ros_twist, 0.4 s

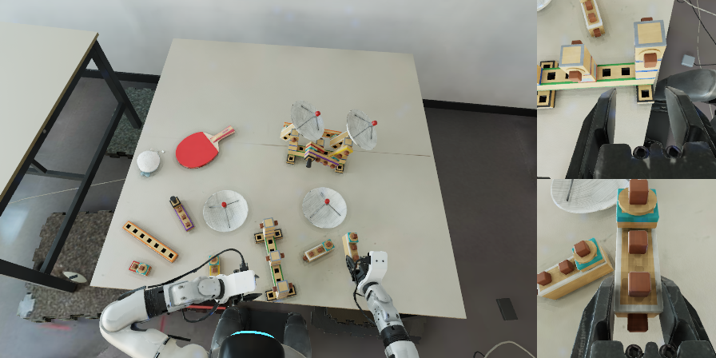R 321 -276 76, 82 23 -53, 10 -96 -25, 31. L 204 17 160, 21 -76 -62, -97 -25 -2, 41. Camera 65 -12 1050, 47 2 -88, 6 -100 1

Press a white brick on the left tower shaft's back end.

right_twist: {linear: {x: 0.046, y: 0.040, z: 0.062}, angular: {x: 0.64, y: 0.12, z: 0.05}}
right_gripper: {position: 0.000}
left_twist: {linear: {x: 0.099, y: 0.045, z: 0.066}, angular: {x: 0.31, y: 0.10, z: 0.01}}
left_gripper: {position: 0.042}
